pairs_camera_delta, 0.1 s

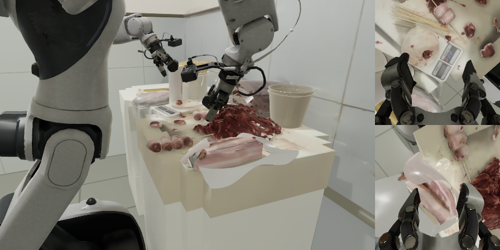R 63 -36 685, -40 76 52, 10 -52 85, 67. L -80 -247 1106, 55 82 13, -44 42 -79, 83. Camera 355, 0 -94 -34

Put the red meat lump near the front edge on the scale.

R: position x=+12 y=-5 z=-16 rotation rx=+1.1 ry=+2.3 rz=+0.9 grip=+1 | L: position x=-10 y=+26 z=-15 rotation rx=+1.7 ry=+3.7 rz=+4.9 grip=-6
